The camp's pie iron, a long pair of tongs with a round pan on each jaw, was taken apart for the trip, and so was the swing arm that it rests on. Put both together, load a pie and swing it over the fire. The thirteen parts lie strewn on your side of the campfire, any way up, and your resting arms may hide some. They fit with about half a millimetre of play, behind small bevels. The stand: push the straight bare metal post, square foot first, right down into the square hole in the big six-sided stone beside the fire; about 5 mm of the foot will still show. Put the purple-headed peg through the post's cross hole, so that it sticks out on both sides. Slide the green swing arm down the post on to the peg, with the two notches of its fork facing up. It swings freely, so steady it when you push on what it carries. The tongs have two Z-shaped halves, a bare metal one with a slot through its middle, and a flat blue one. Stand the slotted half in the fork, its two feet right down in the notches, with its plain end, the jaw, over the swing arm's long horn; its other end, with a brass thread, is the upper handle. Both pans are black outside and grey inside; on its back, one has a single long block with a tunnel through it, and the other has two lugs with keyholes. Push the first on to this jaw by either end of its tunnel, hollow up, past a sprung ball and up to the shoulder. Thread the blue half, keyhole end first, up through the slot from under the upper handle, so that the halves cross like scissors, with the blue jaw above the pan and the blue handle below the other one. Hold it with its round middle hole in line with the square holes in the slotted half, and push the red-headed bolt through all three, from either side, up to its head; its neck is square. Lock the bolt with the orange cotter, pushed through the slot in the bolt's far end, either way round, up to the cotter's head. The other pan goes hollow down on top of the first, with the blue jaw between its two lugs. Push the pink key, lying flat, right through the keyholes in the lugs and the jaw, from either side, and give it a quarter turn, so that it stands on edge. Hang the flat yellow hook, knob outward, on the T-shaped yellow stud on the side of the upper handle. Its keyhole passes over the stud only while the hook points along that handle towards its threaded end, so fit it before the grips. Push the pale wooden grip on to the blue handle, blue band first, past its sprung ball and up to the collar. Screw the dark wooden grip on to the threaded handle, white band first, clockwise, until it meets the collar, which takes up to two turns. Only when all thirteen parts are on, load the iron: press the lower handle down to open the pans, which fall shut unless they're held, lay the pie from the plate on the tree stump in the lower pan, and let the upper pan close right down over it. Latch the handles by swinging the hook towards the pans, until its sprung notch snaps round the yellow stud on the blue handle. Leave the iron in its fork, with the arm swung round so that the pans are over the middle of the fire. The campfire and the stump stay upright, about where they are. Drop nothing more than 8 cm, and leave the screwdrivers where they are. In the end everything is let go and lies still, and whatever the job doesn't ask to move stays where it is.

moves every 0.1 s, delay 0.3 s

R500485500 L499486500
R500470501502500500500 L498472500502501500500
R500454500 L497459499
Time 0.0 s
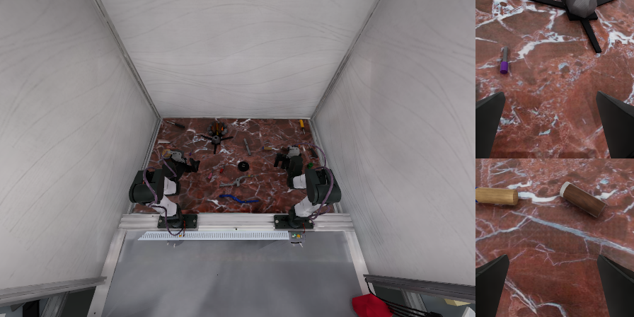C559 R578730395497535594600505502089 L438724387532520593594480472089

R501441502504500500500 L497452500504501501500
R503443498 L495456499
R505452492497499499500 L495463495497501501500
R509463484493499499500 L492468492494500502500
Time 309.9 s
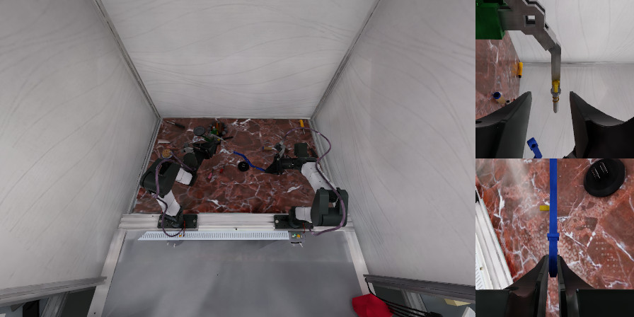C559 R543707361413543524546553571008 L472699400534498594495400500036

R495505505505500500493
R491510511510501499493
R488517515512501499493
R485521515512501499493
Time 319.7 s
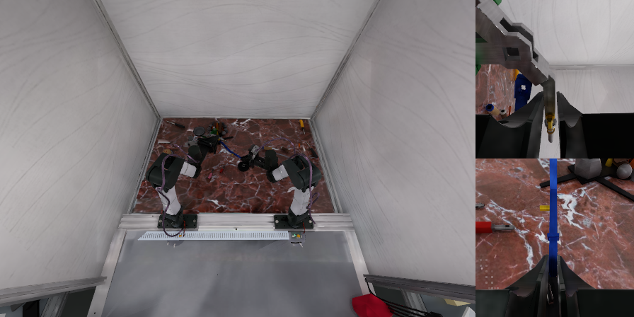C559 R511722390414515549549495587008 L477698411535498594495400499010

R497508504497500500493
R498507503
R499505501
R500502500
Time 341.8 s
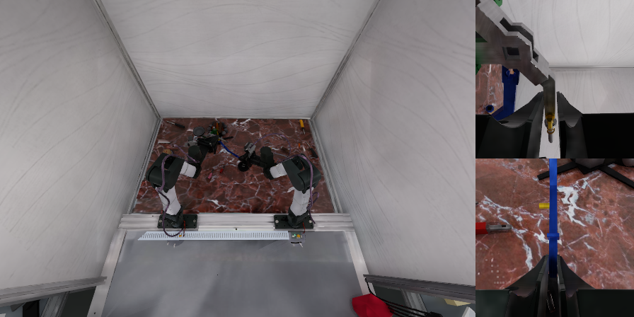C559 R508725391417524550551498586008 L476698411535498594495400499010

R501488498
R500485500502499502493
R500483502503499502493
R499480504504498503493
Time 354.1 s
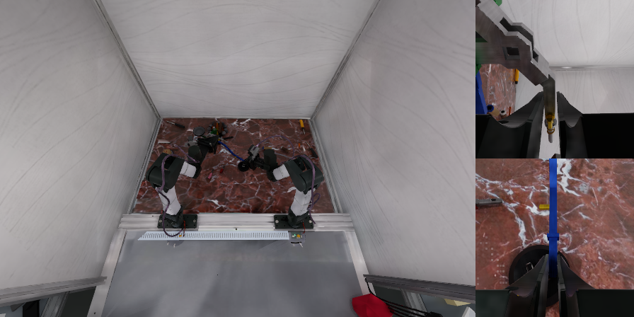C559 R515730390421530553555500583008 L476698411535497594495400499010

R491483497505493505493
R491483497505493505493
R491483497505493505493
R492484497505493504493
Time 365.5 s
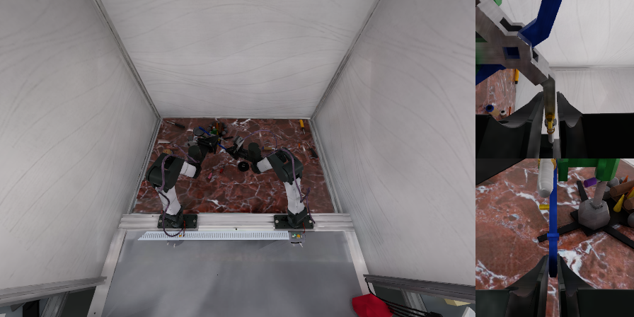C559 R488720403413507549549498587008 L476698411535497594495400499010

R496485503502502501493
R495483503
R495482504502502502493
R495483503
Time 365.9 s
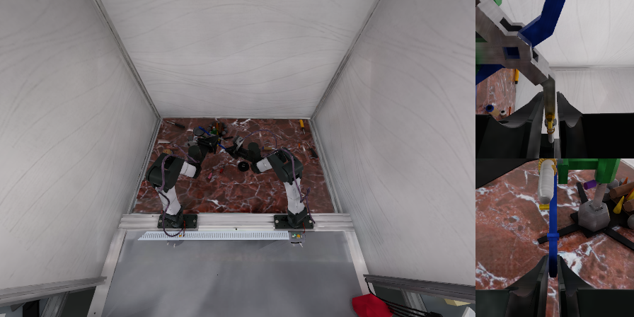C559 R487719404413506549549498587008 L476698411535497594495400499010

R497487502
R498492501501502500493
R499496501500501500493
R499498501
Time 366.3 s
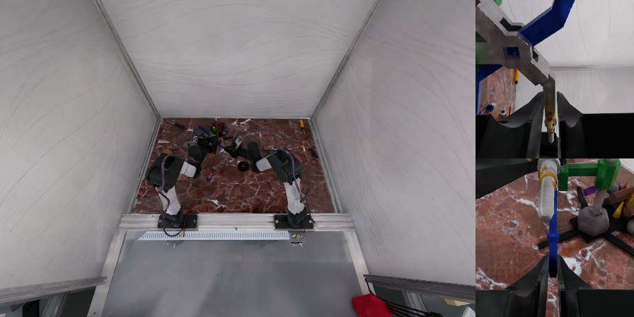C559 R486718404413505549549497587008 L476698411535497594495400499010

R499498501
R500498501
R499498501
R499498501
R499498501
R499498501
R499498501
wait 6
L498496500502500500516
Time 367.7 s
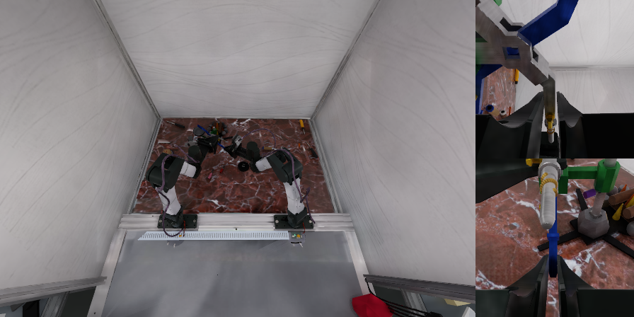C559 R486717404413505549549497587008 L476698411535497594495400499010

L497492500504501499516
L497492500503501499515
L495492501503500499500
L495495502502498499500
L495498503501496500500
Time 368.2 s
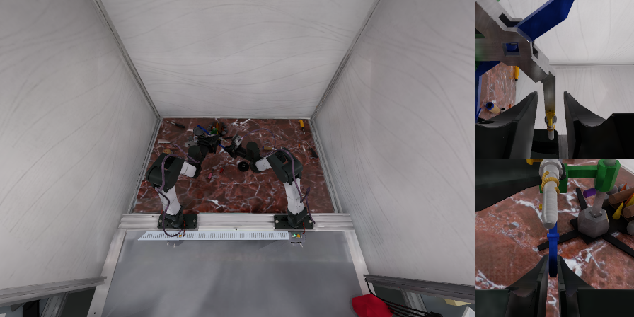C559 R486718404413505550550498587008 L477698410537498593495400499025

L494500504500495500500
L493500504500495500500
L493499504500495500500
L492498505501495500500
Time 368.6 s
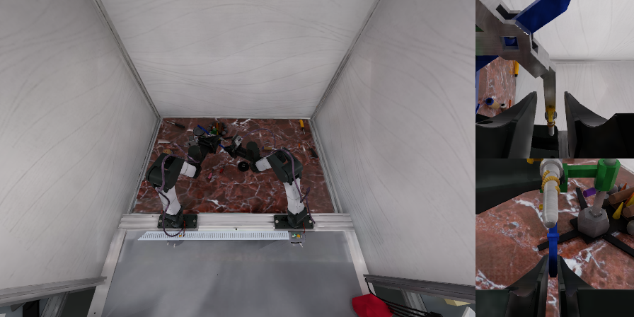C559 R486718404413506550550498587008 L478698409539498592495400500025

L491497505501495499500
L491496505502495499500
L491496505502495499500
L492496504502495499500
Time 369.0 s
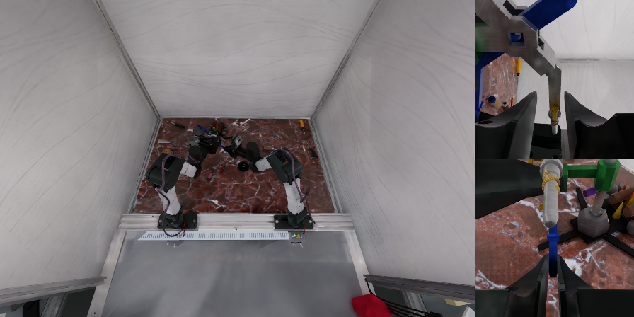C559 R486718404413506550550498587008 L479699409539499592496400501025

L493496504502496499500
L495496502502497499500
L497496501
L499498500
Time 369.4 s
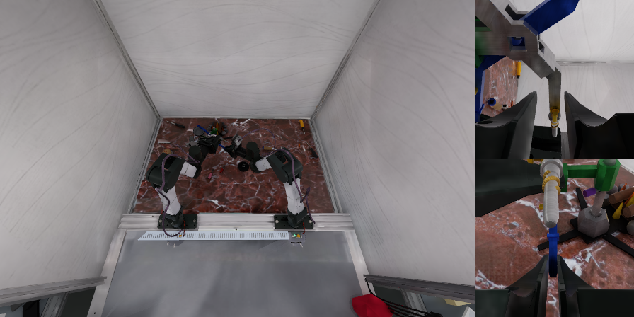C559 R486718404413506550550498587008 L478699410537499593495400501025

hold
hold
hold
L501502500
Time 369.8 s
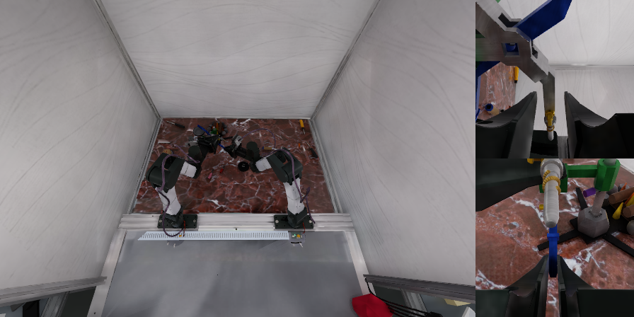C559 R486718404413506550550498587008 L477697410535497594495400499025

L501503500
L500503500
L501502500
L501502500
L501503500
L500502500
L500502500
L501502500
L500502500
L500502500
L495502486500500502500
L490502472501500503500
L489500470502500503500
L491496466504502508519
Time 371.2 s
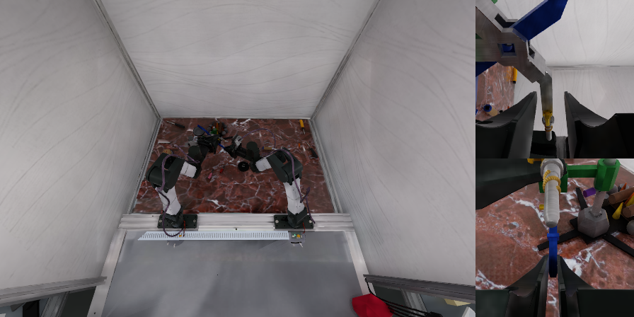C559 R486718404413506550550498587008 L477697410535497594495400499025

L495500465504504513519
L497499469504505514514
L500497473506506518500
L503499478508506522500
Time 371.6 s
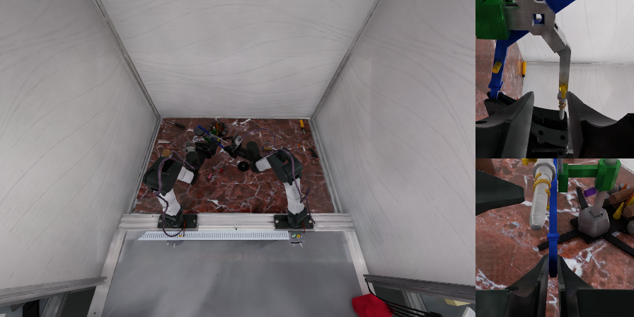C559 R486718404413506550550498587008 L474702401535502594498400503038

L505505478508506527500
L506509478507506529500
L504509481507505531500
L501510482507504532500
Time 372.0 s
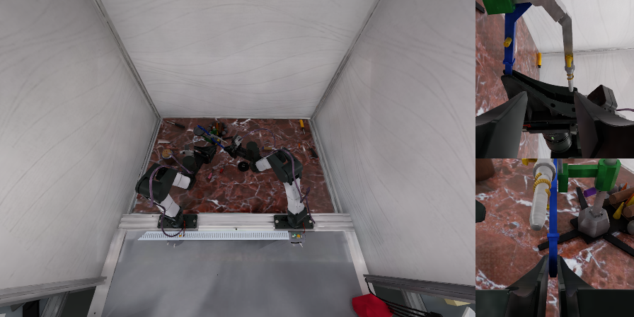C559 R486718404413506550550498587008 L473703393539504592513401499045

L500513483507503532500
L500515482506504532500
L500517482505504533500
L498516483505503533500
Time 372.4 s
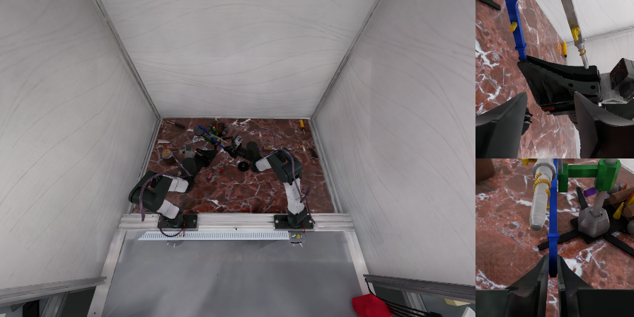C559 R486718404413506550550498587008 L474705387542510590540409491045

L497515483506503533500
L497517483506502533500
L496518483505502533500
L495518483505502533500
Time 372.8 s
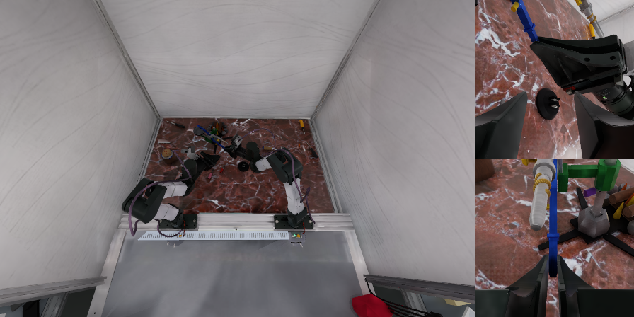C559 R486718404413506550550498587008 L476708382544516588559421485045

L496508487507502532500
L498499491509501530500
L498499491509501530500
L498499492509501530500
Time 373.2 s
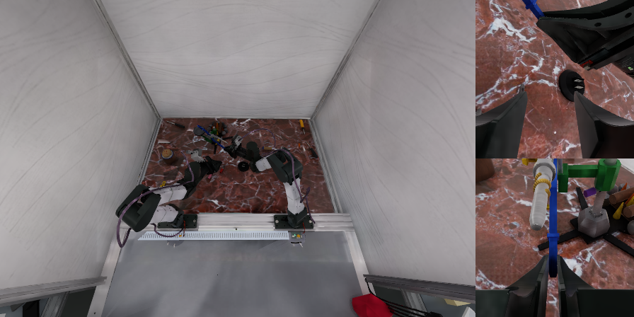C559 R486718404413506550550498587008 L478712376544524587577441478045

L498499492509501530500
L497499492509501530500
L497503496508500526500
L496505500507499521500
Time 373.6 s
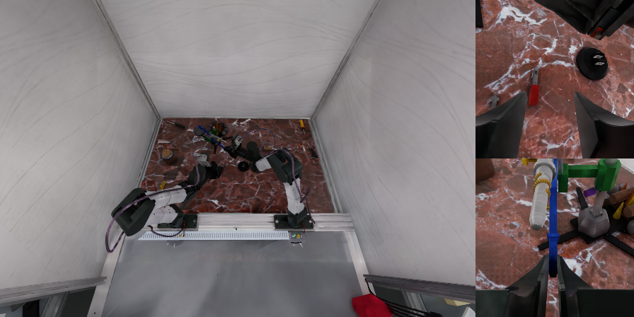C559 R486718404413506550550498587008 L479716370541532585589465470045

L496506504507498517500
L497507505506498514500
L499500506506498509500
L501496507506499504500
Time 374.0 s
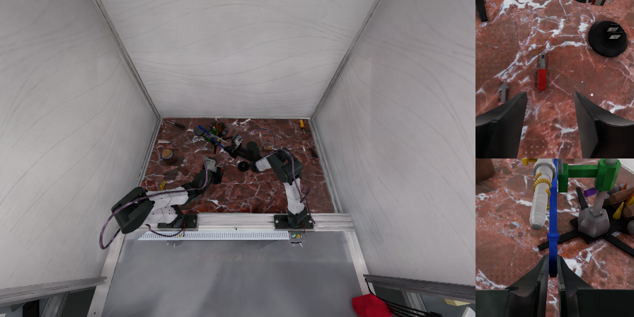C559 R486718404413506550550498587008 L480720366537538585593488465045

L501495509505498502500
L502497510504498501500
L502499509503498501500
L503498510504498500500
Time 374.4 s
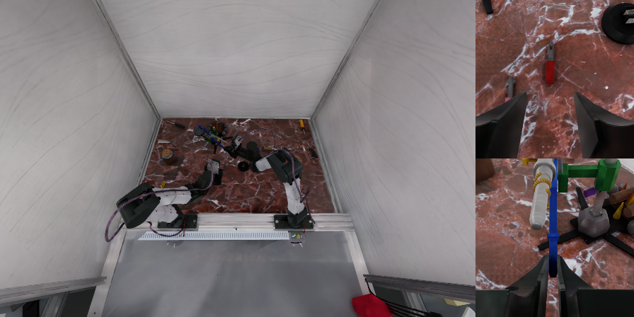C559 R486718404413506550550498587008 L479724366533540585593497464045

L503494510504498499500
L502491509505498499500
L501489508505498499500
L501489508505498499500
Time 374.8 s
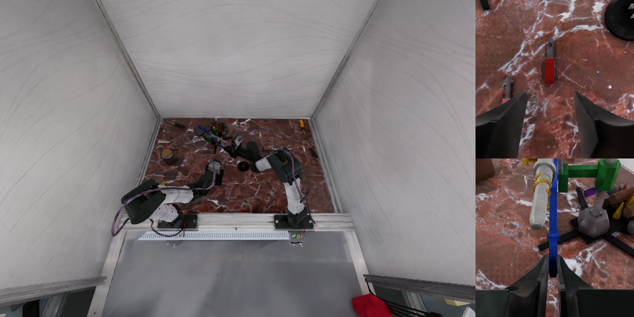C559 R486718404413506550550498587008 L480727367533542585593499464045

L500490507504498499500
L499491507504498500500
L499492506503499500500
L500493505
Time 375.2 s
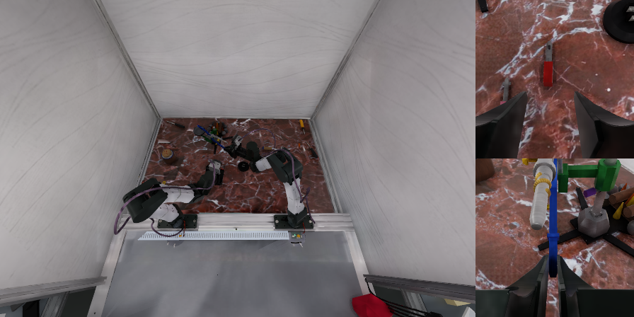C559 R486718404413506550550498587008 L480727367533541585593498464045

L500494504
L501495504
L502495503
L502496502
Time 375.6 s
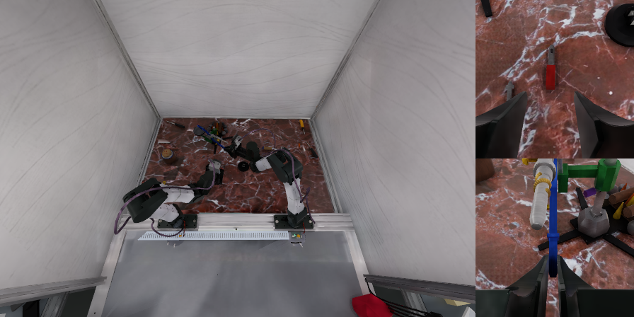C559 R486718404413506550550498587008 L480726368532539586594500465045

L502497501
hold
hold
hold
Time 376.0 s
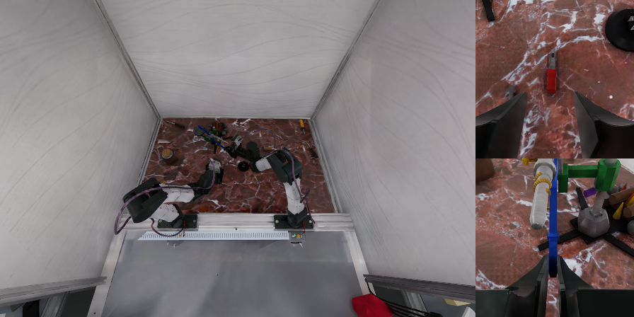C559 R486718404413506550550498587008 L480725369532538587594500465045

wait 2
L501507503
L502513507500501501500
L503520511499502501500
L505523511499504501500
L507515508500504500500
L512506507502505498500
L514501508503504497500
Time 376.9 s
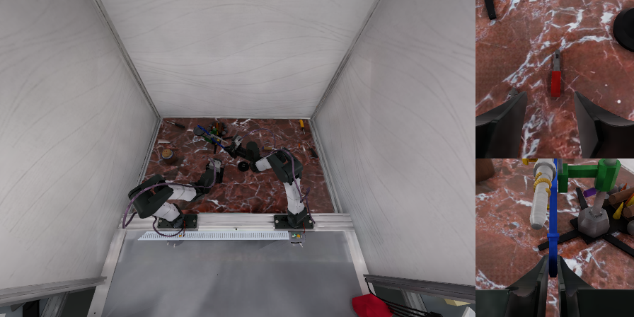C559 R486718404413506550550498587008 L479729371530540587594501467045

L512504507502504497500
L508509505501503498500
L505511502
L505511500
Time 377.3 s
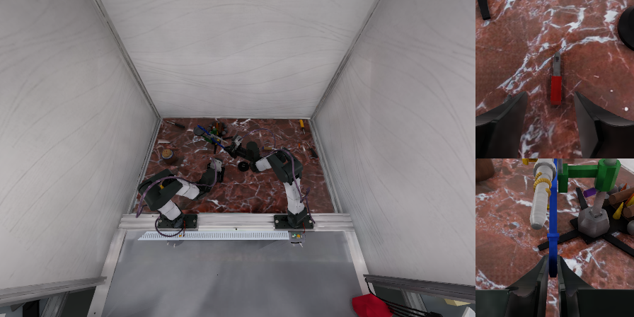C559 R486718404413506550550498587008 L481732374531539587594501466045

L504511499499503500500
L504512499499503500500
L503510498498503500500
L503509498499503500500
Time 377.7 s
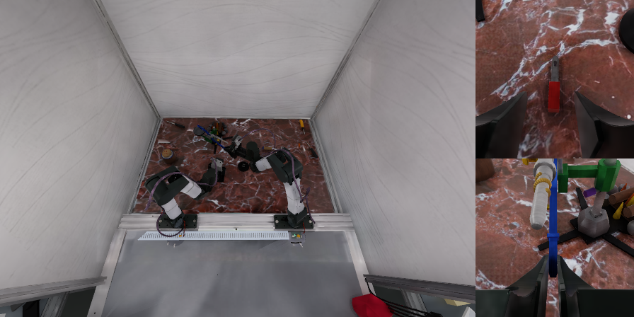C559 R486718404413506550550498587008 L482734375532538587594500466045

L503505498
L503505497
L502506497498503501500
L502506496498503501500
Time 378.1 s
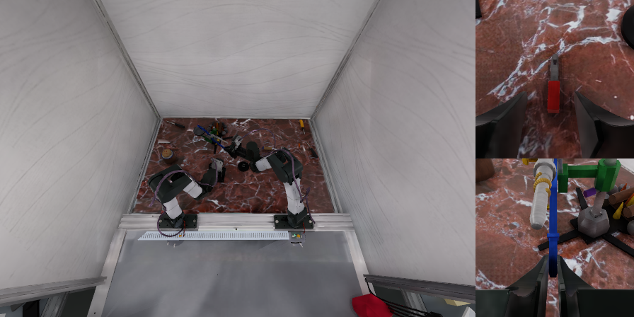C559 R486718404413506550550498587008 L482736376532538587594500465045

L501506496498502501500
L501506497
L500505498
L500503498
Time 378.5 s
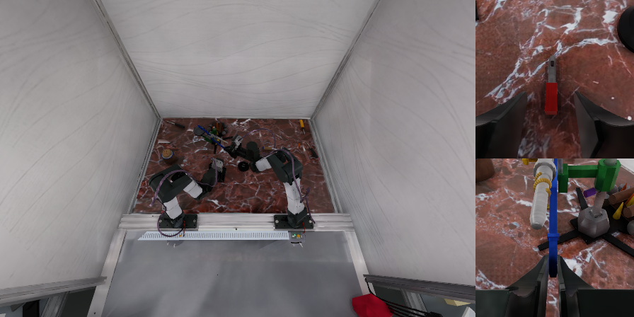C559 R486718404413506550550498587008 L483736376533538586593499464045

hold
hold
L500500499500500500460
L500500499500500500460
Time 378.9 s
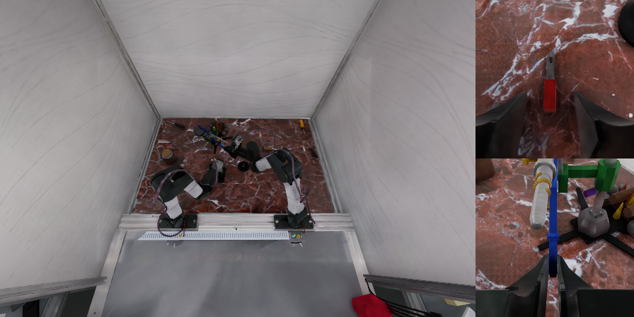C559 R486718404413506550550498587008 L483737375534539586593500463045

L500500499500500500468
L499500499500500500489
L500500499500500500489
L500500499500500500489
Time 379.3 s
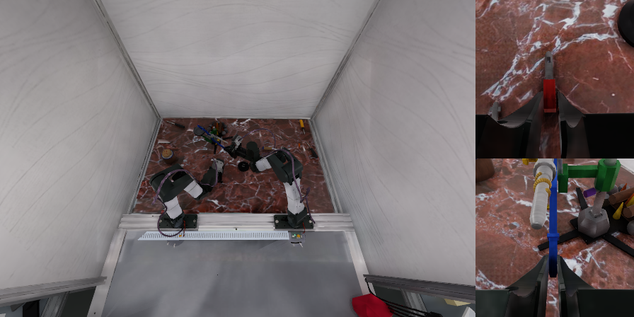C559 R486718404413506550550498587008 L483737375534539586593500463011

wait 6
L498496499
L497492498499500501490
L497489498
L498485499
L500484499
L500485500
L500478502498500497490
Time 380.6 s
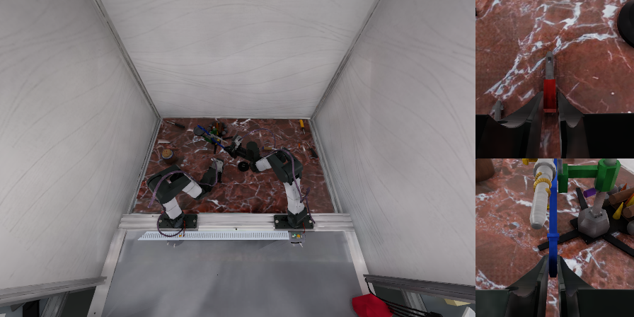C559 R486718404413506550550498587008 L482735375534539586593500463011

L500470505498499493490
L496465509495499485490
L491465513493499479490
L486478511490500475490
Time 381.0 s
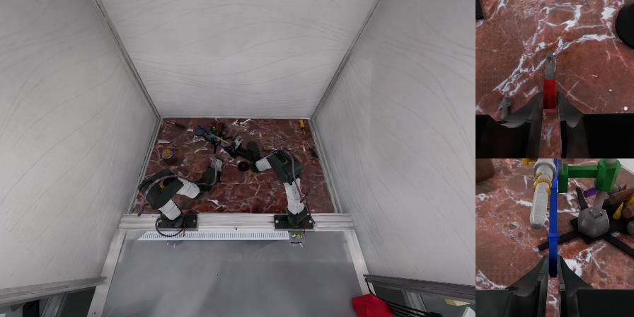C559 R486718404413506550550498587008 L481731374534541585593500463011

L487490505488502474490
L492497502486504473490
L494500500485506472490
L496488507489506470490
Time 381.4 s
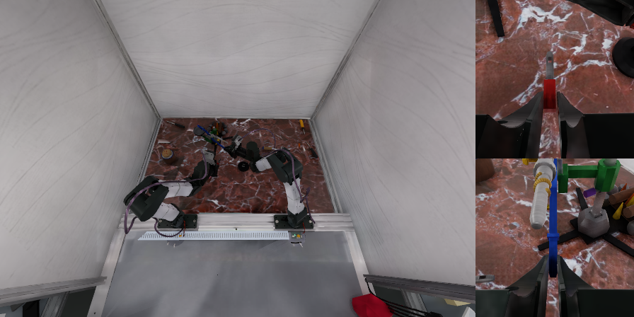C559 R486718404413505550550498587008 L475722379537537585593480469011

L499476513492506469490
L500474514493507468490
L500473514493507468490
L498471515494507468490
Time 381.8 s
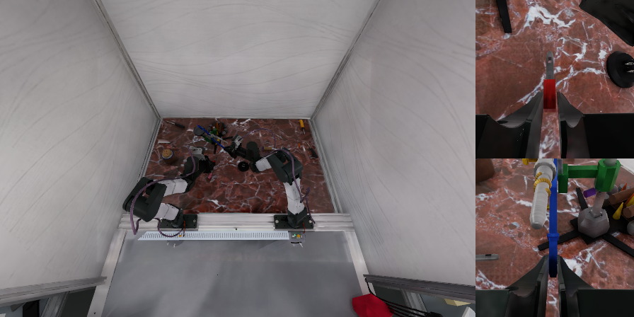C559 R486718404413505550550498587008 L470722382544538581586457473011

L497470514495506469490
L496469514495506469490
L495469514495506469490
L493469514495506469490
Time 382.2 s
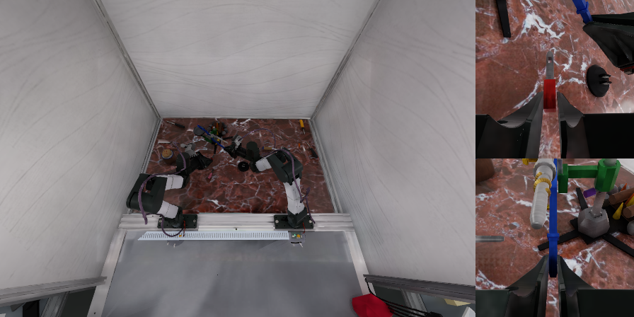C559 R486718404413505550550498587008 L466720386554533578571433479011

L491469514496506469490
L491470513496506470490
L490469513496506470490
L490469513496506472490
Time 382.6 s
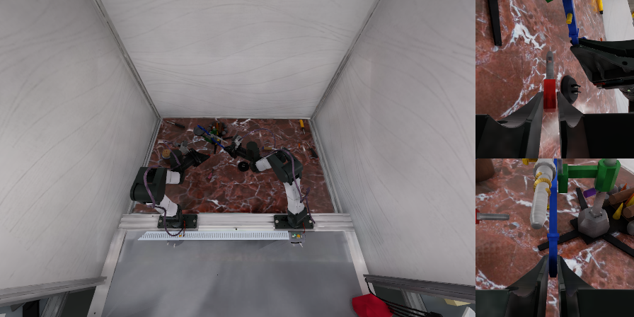C559 R486718404413505550550498587008 L462716390561523576550414486011

L490470511497506474490
L492474508498505479490
L493477506499505482490
L493480505499504485490
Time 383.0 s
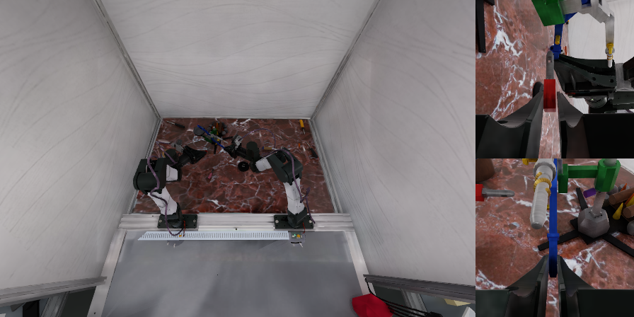C559 R486718404413505550550498587008 L457712394566512574525403494011

L492482506499503487490
L493485505500503490490
L493487506500502491490
L493489507501502491490
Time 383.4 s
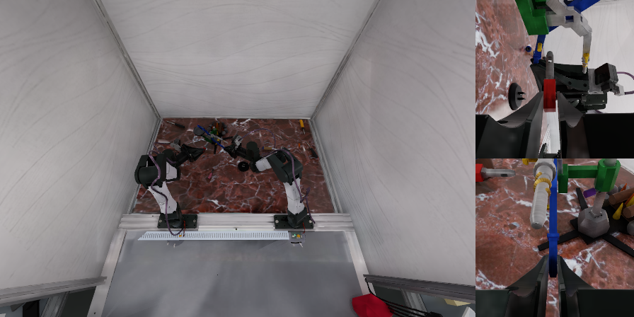C559 R486718404413505550550498587008 L455708396569504572508400498011

L493490507501502492490
L494491505501502494490
L495491503502502496490
L496492503502501498490
